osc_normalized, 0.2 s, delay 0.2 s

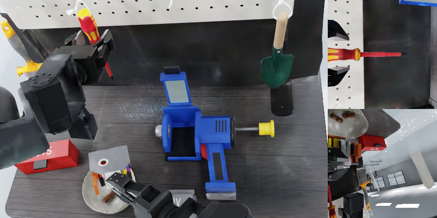R 391 58 167, 50 86 -12, 33 -6 94, 7. L 638 111 303, 93 1 -36, -1 100 0, 50. Camera 154 -200 856, 49 23 -84, 12 -97 -19

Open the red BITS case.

[0.003, -0.042, 0.012, 0.107, 0.123, -0.033, 1.00, -0.170, 0.034, 0.032, -0.096, -0.007, 0.055, 0.06]
